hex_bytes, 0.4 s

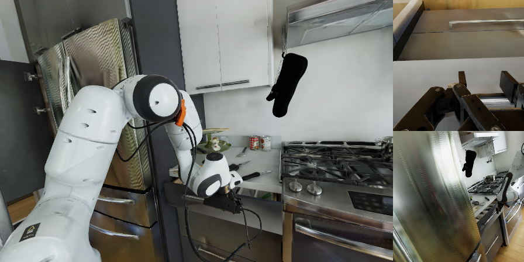R 110 532 710, 18 94 31, -87 0 49, 44. Camera 431, -2 17 98, 100 9 0

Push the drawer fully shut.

61180E8E07FE7627F07F6
